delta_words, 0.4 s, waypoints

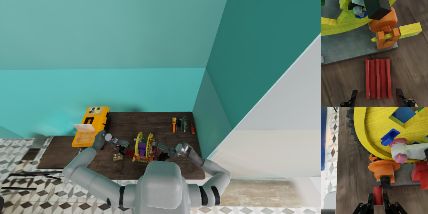R -34 1097 322, -73 68 -7, 14 25 96, 15. L -332 1136 412, 48 86 -16, -33 1 -94, 66. Camera 1192, -1 77 64, 100 1 0

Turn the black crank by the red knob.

R left 2 down 26 near 20 tipnear 1 close 15 L right 0 tipaway 0 open 1
